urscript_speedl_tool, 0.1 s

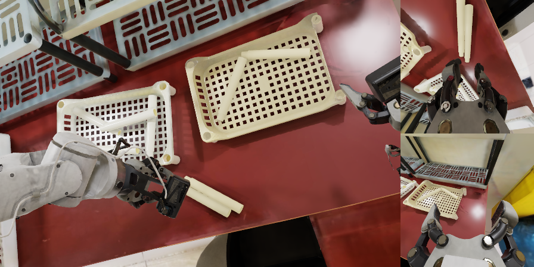R 42 655 204, -45 28 85, 88 -2 48, 120. L -365 766 20, 23 97 -10, -41 1 -91, 29. Camera 857, -35 93 15, 94 35 0

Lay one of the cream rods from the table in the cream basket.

speedl(in_tool([0.000, 0.000, 0.000, 0.00, 0.00, 0.00]), a=5) # right
rq_move(0) # right
speedl(in_tool([0.020, 0.000, 0.035, -0.06, 0.04, 0.13]), a=5) # left
rq_move(191) # left
